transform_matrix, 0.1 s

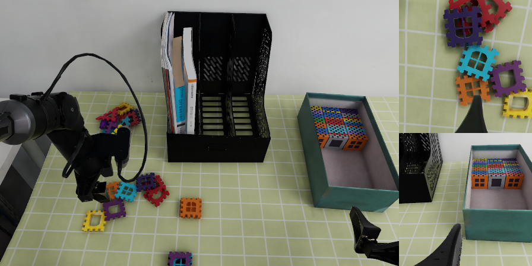R 169 -293 151, 93 3 -36, 1 -100 -5, 100. L 262 226 81, -2 -15 -99, -99 -10 3, 56. Camera -55 34 629, 65 -1 -76, 1 -100 1
right matrix: 0.363 0.008 0.932 0.169 -0.042 -0.999 0.025 -0.293 0.931 -0.048 -0.362 0.151; gripper: 0.100
left matrix: 0.103 -0.994 -0.019 0.262 -0.983 -0.099 -0.153 0.226 0.150 0.035 -0.988 0.081; gripper: 0.056

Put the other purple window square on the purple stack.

right matrix: 0.362 0.008 0.932 0.169 -0.041 -0.999 0.024 -0.293 0.931 -0.047 -0.361 0.151
left matrix: 0.163 -0.986 -0.027 0.284 -0.953 -0.150 -0.263 0.203 0.255 0.068 -0.965 0.086
